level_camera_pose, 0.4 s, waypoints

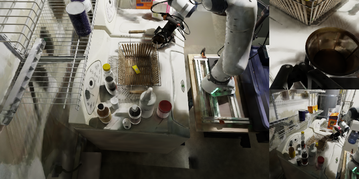R 153 946 836, -62 54 -57, -66 3 75, 77. Camera 965, -1 89 45, 100 1 0
R538737459438554443434503575077

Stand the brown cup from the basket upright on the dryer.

R536736461435552444434499575037
